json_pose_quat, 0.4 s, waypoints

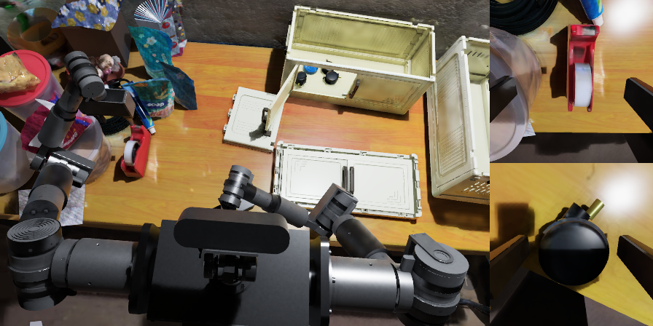R 219 40 32, 9 5 -99, 49 -87 0, 68. L 457 408 208, -1 -1 -100, -1 -100 1, 80. Camera -45 -16 1236, 35 1 -93, 7 -100 2
{"right": {"position": [0.219, 0.040, 0.032], "rotation": [0.014, -0.966, -0.252, -0.051], "gripper": 0.068}, "left": {"position": [0.457, 0.408, 0.208], "rotation": [0.006, 1.000, -0.003, -0.003], "gripper": 0.080}}

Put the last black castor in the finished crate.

{"right": {"position": [0.219, 0.039, 0.026], "rotation": [0.013, -0.966, -0.253, -0.048]}}
